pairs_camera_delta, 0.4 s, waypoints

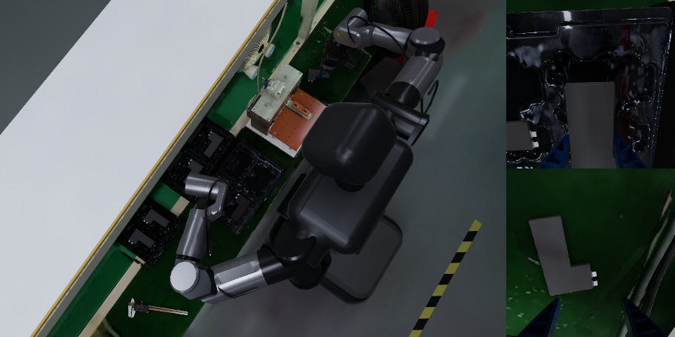R 285 -417 1345, -14 25 96, -24 93 -27, 49. L -130 92 1204, -1 17 99, -80 -59 9, 31. Camera 1341, 0 -17 -99

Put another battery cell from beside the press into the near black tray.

R: position x=+8 y=-22 z=+44 rotation rx=+5.0 ry=+6.8 rz=-6.8 grip=+1 | L: position x=+0 y=+1 z=+0 grip=-11
